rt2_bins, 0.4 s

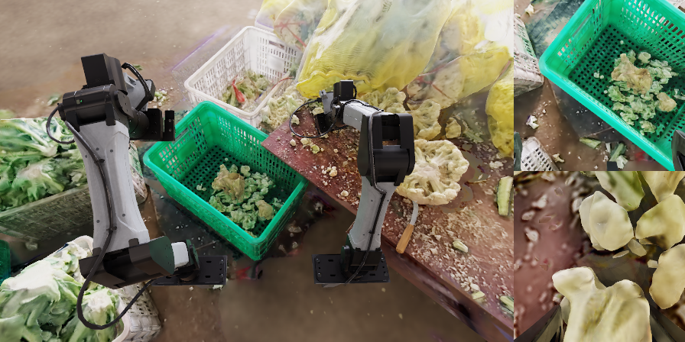R 501 -212 17, 49 12 -86, 24 -97 0, 53. L 273 281 302, 48 2 -88, 2 -100 -1, 98. Camera -127 24 835, 47 1 -88, -1 -100 -2

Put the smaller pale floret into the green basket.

0 115 133 155 128 129 129 128 128 128 128 128 128 128 0
